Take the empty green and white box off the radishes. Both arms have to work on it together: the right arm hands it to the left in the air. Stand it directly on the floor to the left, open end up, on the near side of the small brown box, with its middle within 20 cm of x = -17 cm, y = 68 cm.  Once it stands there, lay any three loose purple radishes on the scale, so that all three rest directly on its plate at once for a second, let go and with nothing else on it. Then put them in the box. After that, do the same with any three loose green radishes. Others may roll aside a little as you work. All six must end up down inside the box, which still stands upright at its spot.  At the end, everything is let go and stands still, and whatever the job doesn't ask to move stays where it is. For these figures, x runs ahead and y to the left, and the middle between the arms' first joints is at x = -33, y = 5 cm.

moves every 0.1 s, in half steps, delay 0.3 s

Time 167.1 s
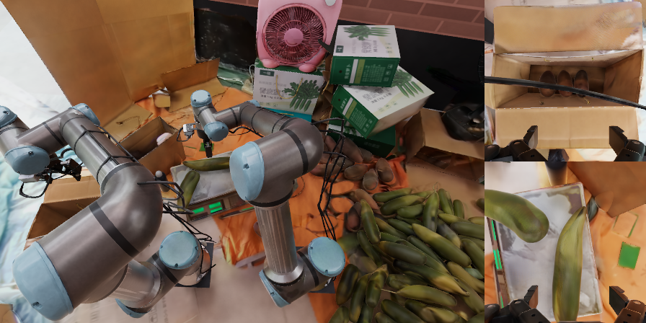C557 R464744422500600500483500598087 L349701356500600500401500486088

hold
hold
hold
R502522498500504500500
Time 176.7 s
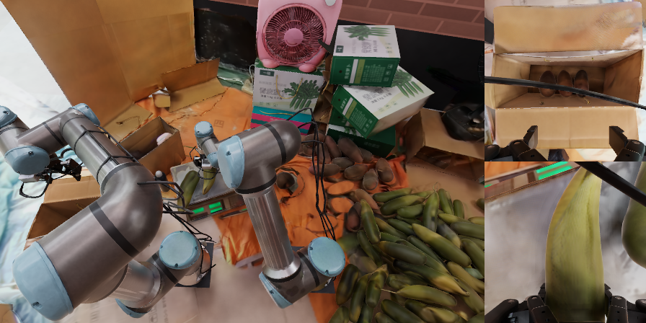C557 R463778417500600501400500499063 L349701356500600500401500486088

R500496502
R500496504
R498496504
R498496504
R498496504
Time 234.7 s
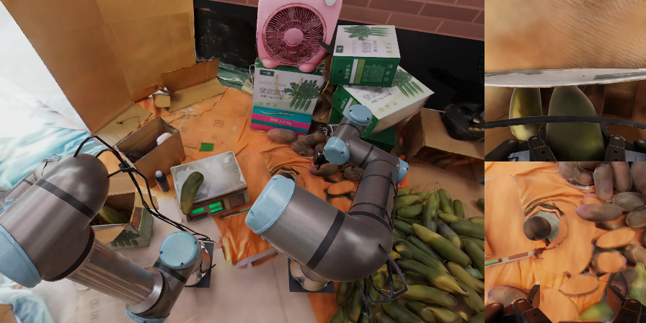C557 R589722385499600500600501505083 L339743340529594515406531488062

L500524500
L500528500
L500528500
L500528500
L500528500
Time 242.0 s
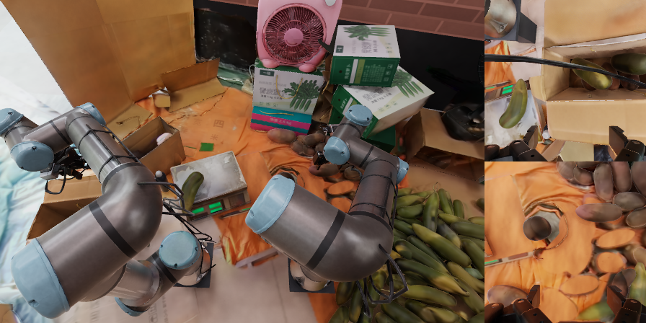C557 R589722385499600500600501505083 L372703365525597503404526492088

L669490660463524517500
L668498652463526519500
L667506644461526519500
L666526624457530521500
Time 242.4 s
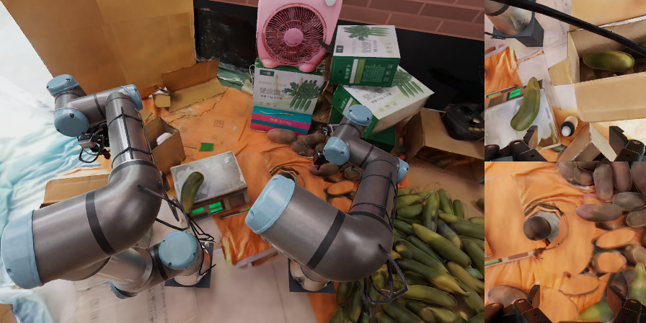C557 R589722385499600500600501505083 L392701384519597487402519499088

L664544606455532521500
L660574576450536524500
L658598552446538526500
L654624524442540528500
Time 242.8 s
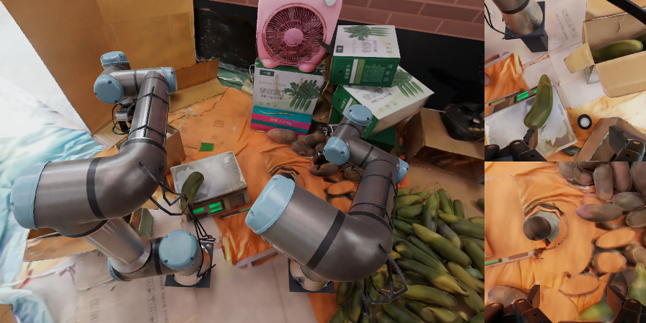C557 R589722385499600500600501505083 L412702402509595470401512507088

L651644505438542531500
L636658492440540529500
L623666485444538526500
L597670485455532521500
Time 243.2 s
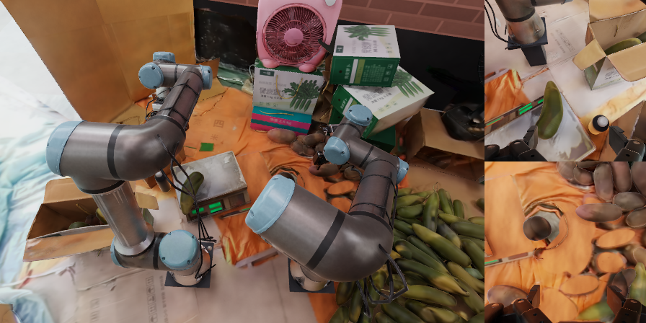C557 R589722385499600500600501505083 L431712409494586450402505521088

L577672484465526517500
L551672488477518512500
L529672490485510507500
L515648493490506505500
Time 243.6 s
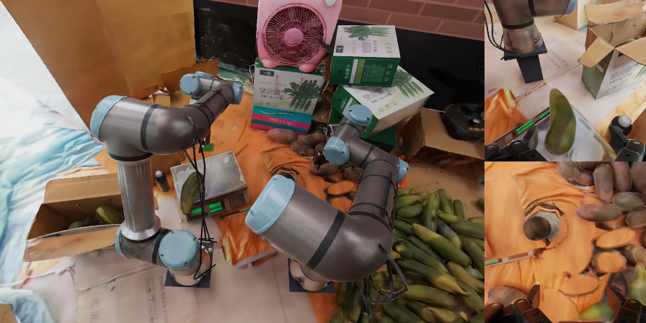C557 R589722385499600500600501505083 L446731408476571434406501535088

L508624495494502502500
L504586496
L502554496
L500530496
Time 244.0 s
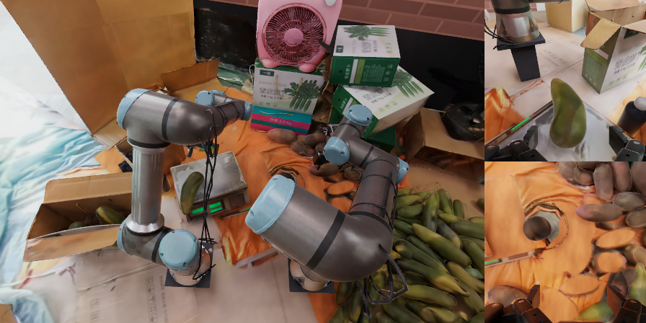C557 R589722385499600500600501505083 L451751407470565430408500540088

L500516496
L500508496
L500504498
hold
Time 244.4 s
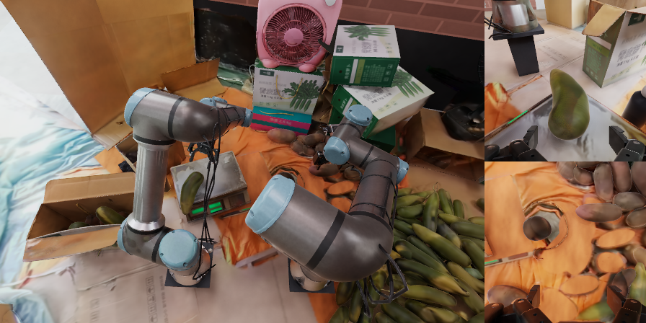C557 R589722385499600500600501505083 L451759407469564430409500540088

hold
hold
hold
hold
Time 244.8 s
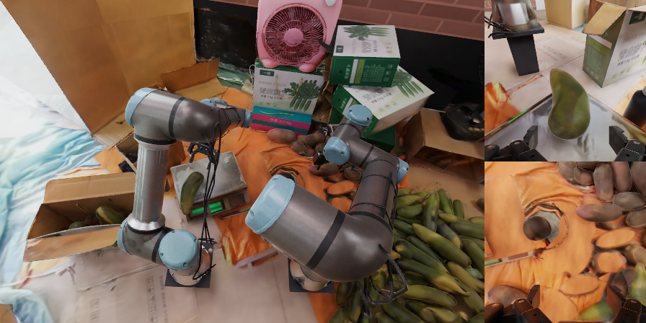C557 R589722385499600500600501505083 L451760407469564430409500540088

L499512492494504504500
L497526482488508507500
L496548468481512511500
L493566456473516514500
L486570447473514514500
L479570441475514512500
L473554438483510509500
L469538436488506505500
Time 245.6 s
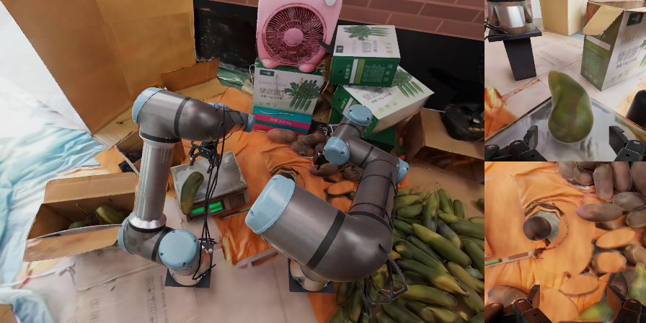C557 R589722385499600500600501505083 L451764404464558427410500544088

L469524440494504502500
L470514444
L477506460
L484502475
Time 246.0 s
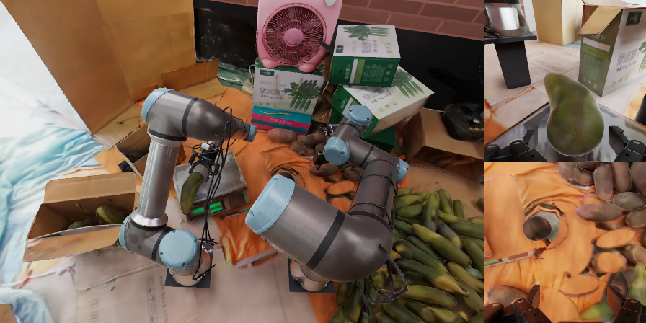C557 R589722385499600500600501505083 L448771397458550424412500548088

L491500487500500500460
L494500494500500500460
L496498498500500500460
hold
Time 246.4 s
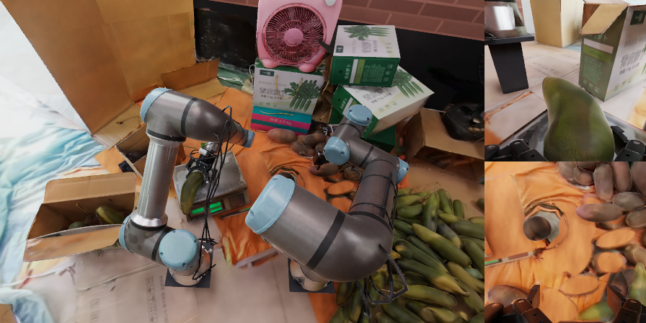C557 R589722385499600500600501505083 L445773391457548424413500549088

L500498500500500500460
L500498500500500500460
L500500500500500500460
hold
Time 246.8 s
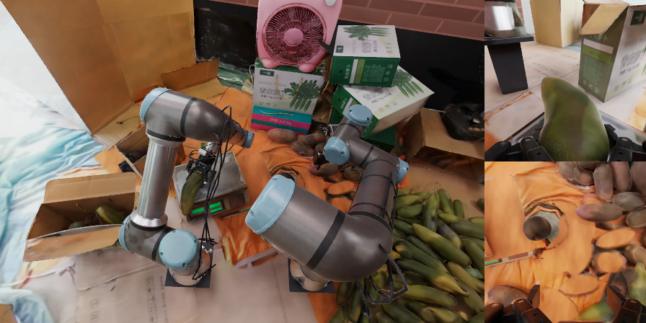C557 R589722385499600500600501505083 L445773391457548424413500549074

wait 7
L500482500
L500464500
L500422500
L500388500
L496358496502498500490
L493340492506496498490
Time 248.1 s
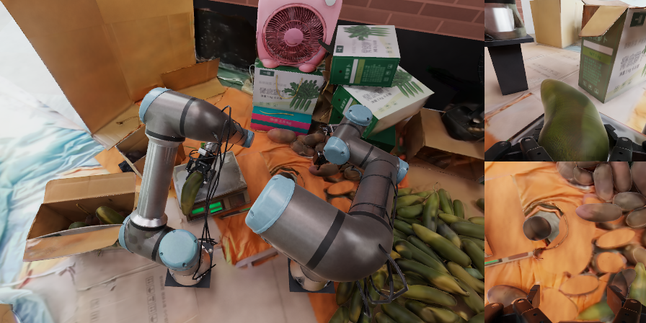C557 R589722385499600500600501505083 L445771391457548424413500549073

L478326480517488493490
L465320467527482488490
L448316450537474483490
L437316441545470481490
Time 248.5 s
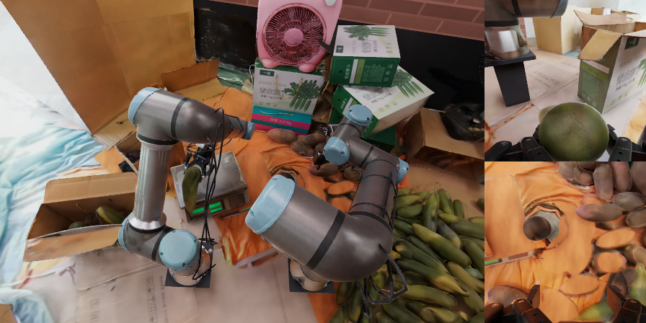C557 R589722385499600500600501505083 L444756390458549424413500548072

L421324432552466478490
L408334427556462476490
L388350424560460475490
L374366421562458473490
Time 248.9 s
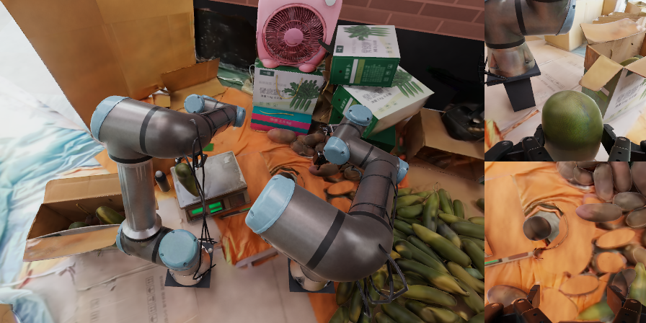C557 R589722385499600500600501505083 L439734386468562428408499540071

L356382421566456473490
L343394418568454471490
L333404418570454471490
L327408417572454470490
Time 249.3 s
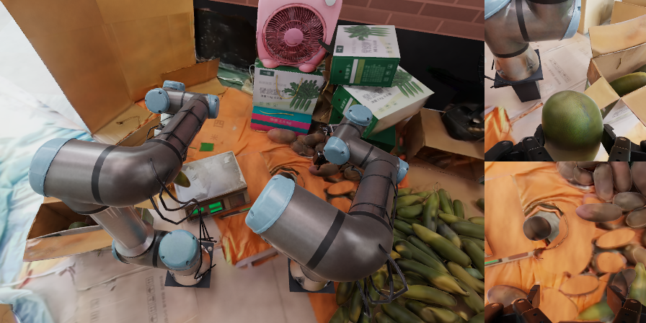C557 R589722385499600500600501505083 L426715377487580442403501524071

L323412419570454473490
L321414419570456473490
L318426422562460475490
L314436424557462480490
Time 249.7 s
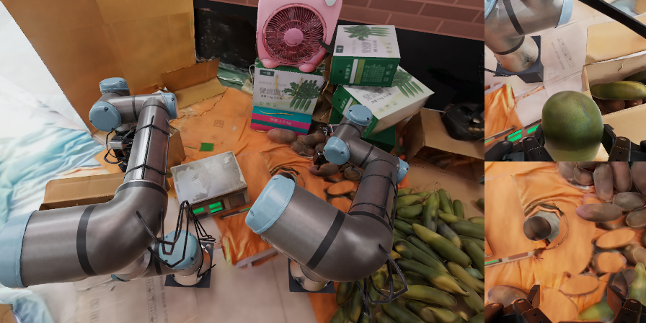C557 R589722385499600500600501505083 L407703368507594466401510506071

L308458428547470482490
L304476431537476487490
L298500433527482492490
L295518435518488495490
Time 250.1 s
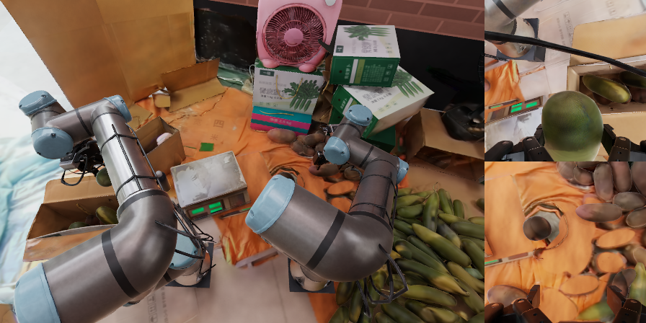C557 R589722385499600500600501505083 L385694358522597494403521493071

L301530441512494497490
L307538444506496498490
L342534456
L375530465
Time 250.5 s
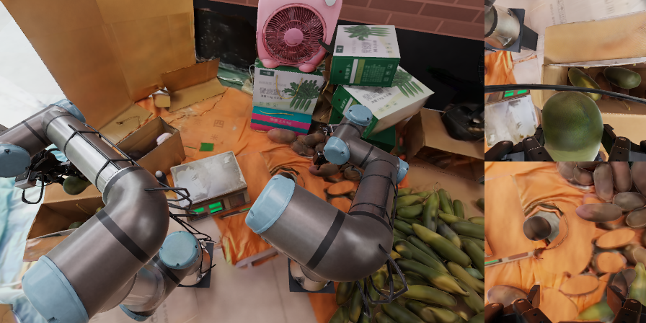C557 R589722385499600500600501505083 L362693350526596508404527488071

L416522476
L449514486
L473508494
L486504497
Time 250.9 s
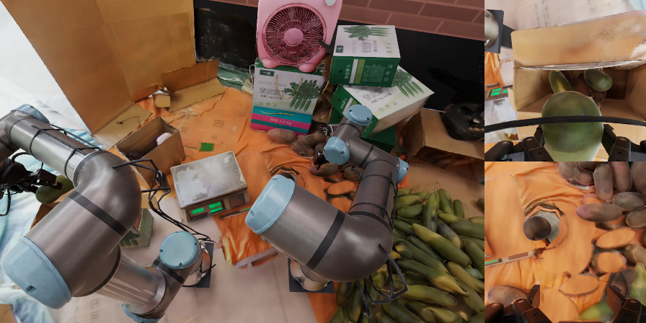C557 R589722385499600500600501505083 L342697345527596510405528487071

L492502501
hold
hold
hold
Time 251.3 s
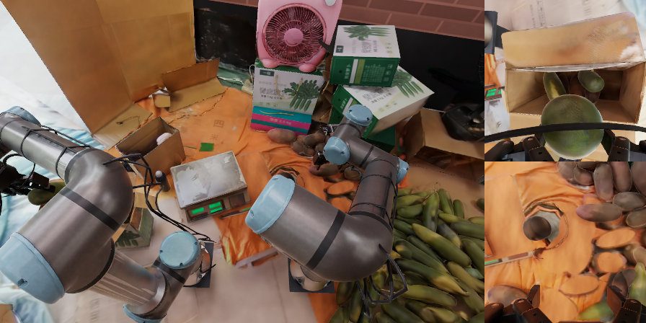C557 R589722385499600500600501505083 L337698343527596510405528487069

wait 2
L498490498497502508490
L494482494491504515490
L487472489484508523490
L481464485478510530490
L477464486475510534490
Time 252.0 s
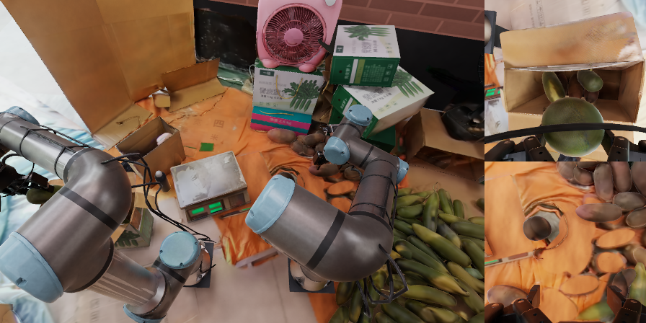C557 R589722385499600500600501505083 L336698343526596510405527487069

L473468486473510538490
L471478490471510538490
L469486492471512540490
L467494494471512540490
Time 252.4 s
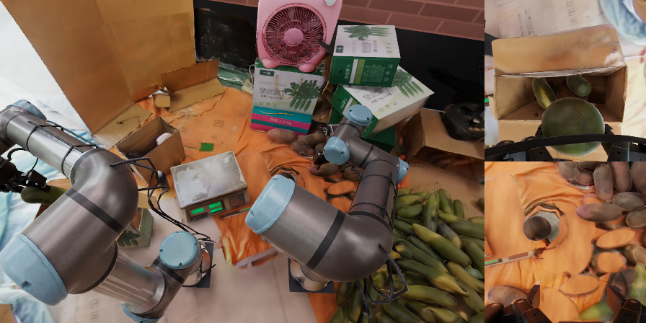C557 R589722385499600500600501505083 L334695342515599501402516489069

L466498497471512540490
L466504497471512540490
L468506496471510540490
L474526498478508532490
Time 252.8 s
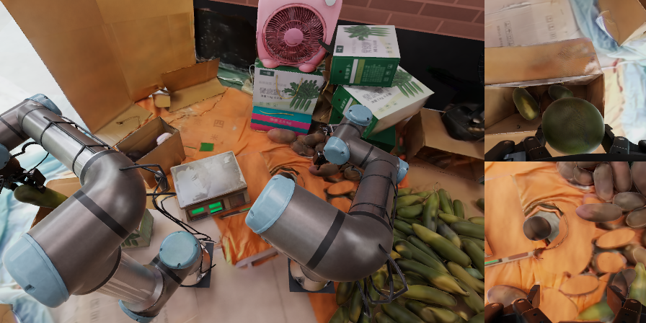C557 R589722385499600500600501505083 L331693341499599489400498493069

L480544498484506523490
L488564499489504515490
L494580498495502508490
L496582498496502504490
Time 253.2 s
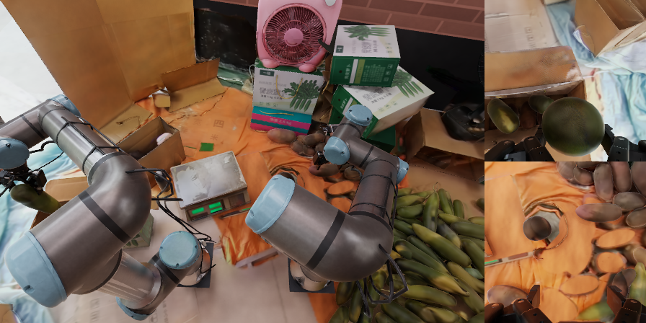C557 R589722385499600500600501505083 L327694341483596478402482498069

L498580498
L500560498
L500540498
L502524498
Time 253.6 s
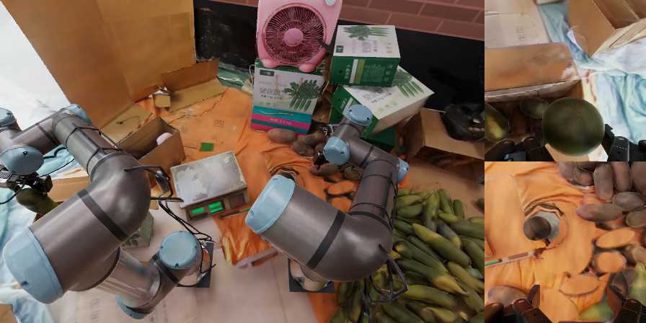C557 R589722385499600500600501505083 L326702341478595476403478500069

L500512498
L500506498
hold
hold
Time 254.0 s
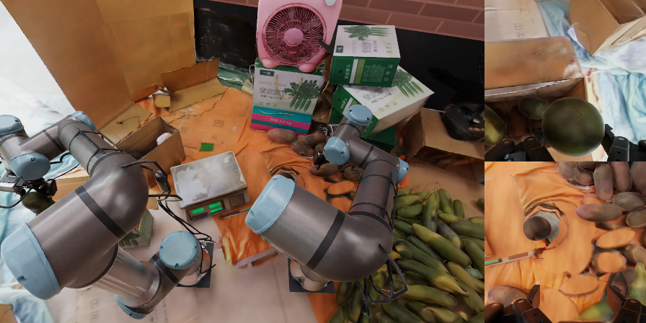C557 R589722385499600500600501505083 L326708341478594476403477501069

hold
hold
hold
L500506500
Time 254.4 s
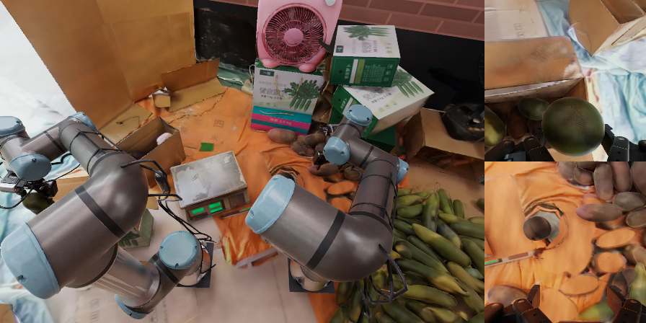C557 R589722385499600500600501505083 L326709341478594475403477501069

L500514500
L500520500
L498526500
L498530500
L498532500
L498532500
L498532500
L498532500
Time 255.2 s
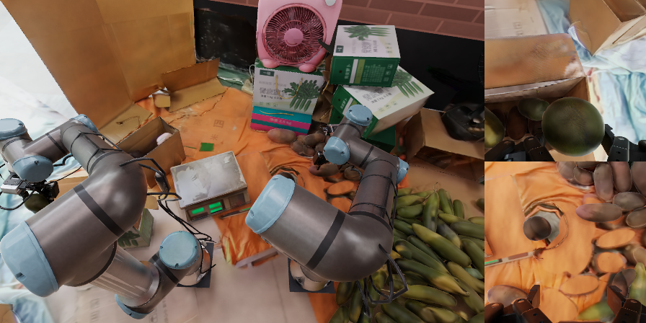C557 R589722385499600500600501505083 L325712341478594475403477501069

L498532498
L498532498
L498532498
L498532498
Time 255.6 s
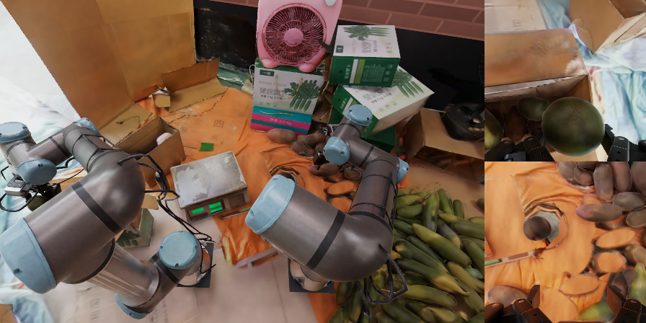C557 R589722385499600500600501505083 L325715341478594475403477501069

L500536498
L500500500500500500490
L500500500
L502494500
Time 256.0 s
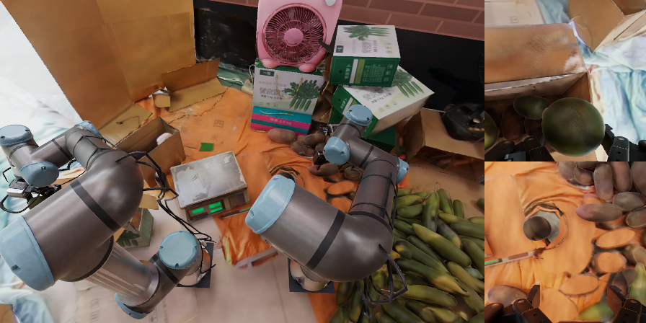C557 R589722385499600500600501505083 L324718341476594476403476501069

L500494500
L500494500
L498496502
L498496500
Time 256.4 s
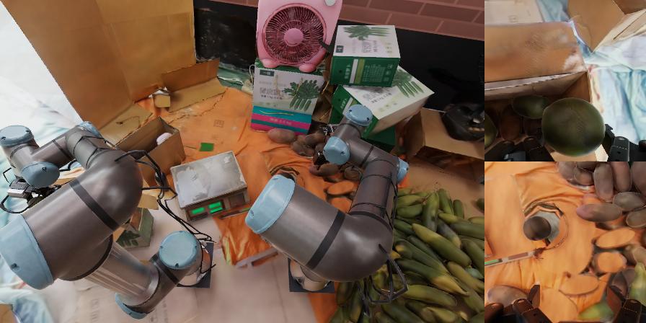C557 R589722385499600500600501505083 L324718341476594476403476501069

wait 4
L502500498505500508490
L506500498507502514490
L508502495509504519490
L512500495512504523490
L510508495509504519490
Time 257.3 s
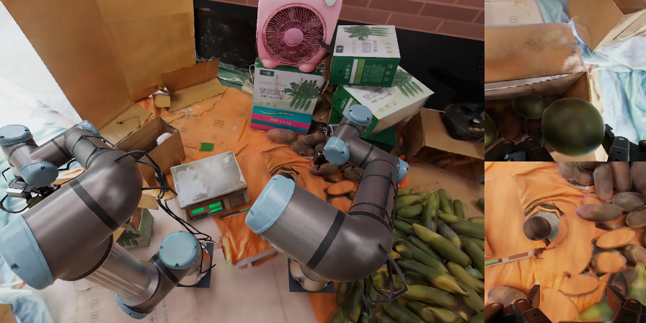C557 R589722385499600500600501505083 L324718341476594476403475501069

L508514497507502514490
L506520498503502510490
L504524500
L504526500
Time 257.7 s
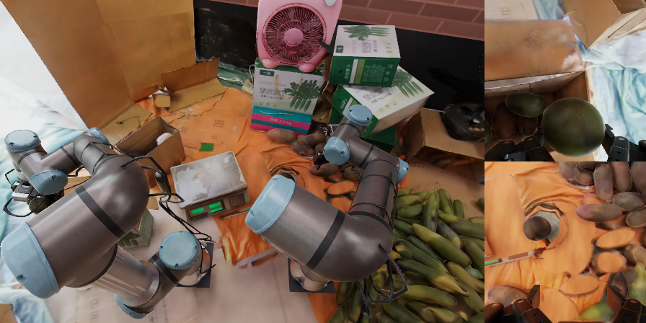C557 R589722385499600500600501505083 L325718341468593481405468501069

L504528500
L504530500
L502530500
L502530500
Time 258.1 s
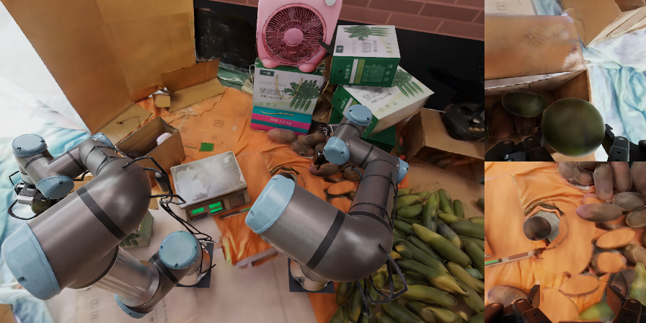C557 R589722385499600500600501505083 L325720340465592482406465501069

L502530500500500502490
L504532500
L504532500
L504532500
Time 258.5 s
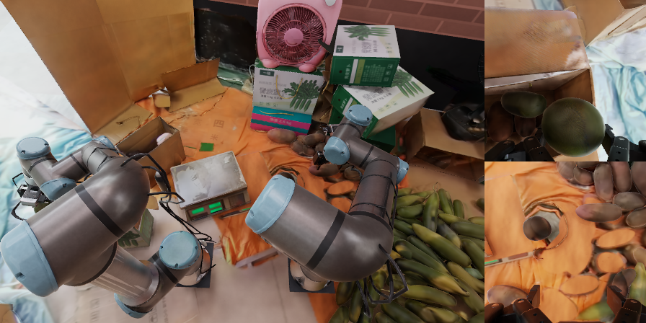C557 R589722385499600500600501505083 L325724340465592482407464501069

L504532500
L504532500
L504532500500500502490
L504532500
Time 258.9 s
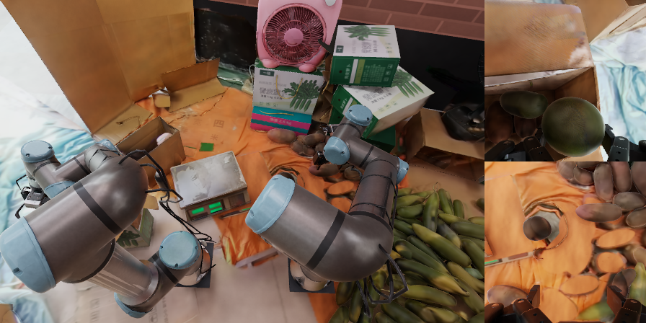C557 R589722385499600500600501505083 L325727340464592482407464501069

L504532500
L502532500
L502532500
L500534500498500498490
